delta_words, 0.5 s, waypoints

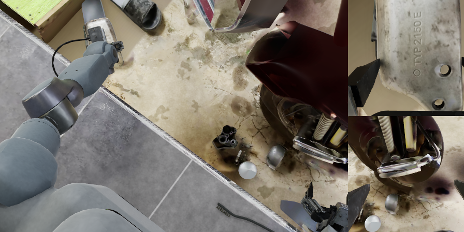R 425 1110 14, 27 59 76, 94 0 -33, 101. L -261 1436 539, -12 90 42, 96 0 28, 96. Camera 1499, 0 98 19, 100 0 0

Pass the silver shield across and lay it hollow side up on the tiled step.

L right 55 down 1 near 13 ccw 8 tipright 1 close 41
